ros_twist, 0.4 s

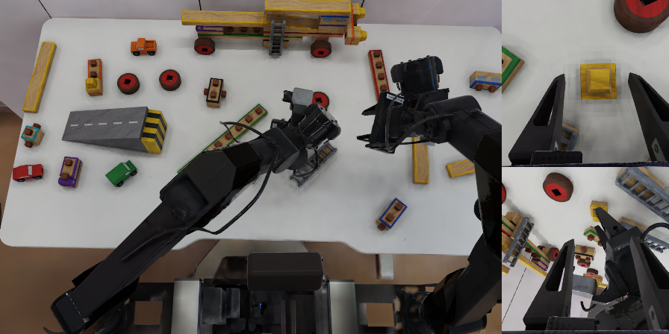R 358 -196 156, 32 34 -88, -94 22 -26, 48. L 412 -72 36, 66 -12 -75, -18 -98 -1, 54. Camera -1 33 954, 32 0 -95, 0 -100 0

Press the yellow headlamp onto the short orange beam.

right_twist: {linear: {x: 0.000, y: 0.000, z: 0.000}, angular: {x: 0.00, y: 0.00, z: 0.00}}
right_gripper: {position: 0.047}
left_twist: {linear: {x: 0.000, y: 0.000, z: -0.029}, angular: {x: 0.00, y: 0.00, z: 0.00}}
left_gripper: {position: 0.054}
